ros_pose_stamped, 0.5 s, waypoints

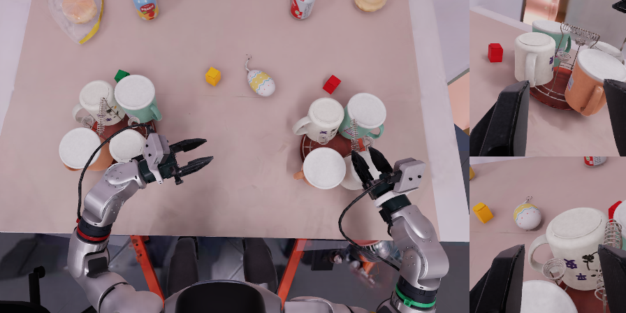R 305 -291 230, 92 29 -25, 23 -94 -24, 39. L 317 38 227, 35 -94 -3, -91 -35 23, 39. Camera 137 -5 853, 26 -3 -97, -2 -100 2
right_pose: {position: {x: 0.3047, y: -0.2908, z: 0.2297}, orientation: {x: -0.791, y: -0.022, z: -0.589, w: 0.165}}
right_gripper: {position: 0.0394}
left_pose: {position: {x: 0.3165, y: 0.0379, z: 0.2270}, orientation: {x: 0.632, y: -0.337, z: 0.523, w: 0.462}}
left_gripper: {position: 0.0390}

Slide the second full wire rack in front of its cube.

right_pose: {position: {x: 0.2746, y: -0.2820, z: 0.2458}, orientation: {x: -0.781, y: -0.079, z: -0.595, w: 0.170}}
right_gripper: {position: 0.0401}
left_pose: {position: {x: 0.3164, y: 0.0380, z: 0.2271}, orientation: {x: 0.632, y: -0.338, z: 0.522, w: 0.462}}
left_gripper: {position: 0.0404}
